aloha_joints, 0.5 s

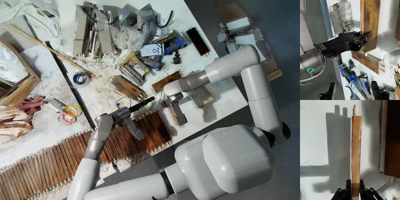R joints 99 8 -120 -97 9 -9 61, 290 23 53, -8 0 -100, 0 100 0, 14. L joints -79 79 100 -111 39 -43 3, 341 124 166, 13 -84 -52, 3 53 -85, 69. Camera 179 185 1209, 16 -7 -99, -41 -91 0
[-1.377, 1.376, 1.751, -1.946, 0.686, -0.757, 0.046, 0.99, 1.736, 0.133, -2.099, -1.695, 0.153, -0.151, 1.069, 0.21]

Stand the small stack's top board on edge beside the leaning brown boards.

[-1.377, 1.376, 1.751, -1.945, 0.686, -0.757, 0.046, 1.00, 1.723, 0.119, -2.107, -1.676, 0.149, -0.154, 1.068, 0.42]
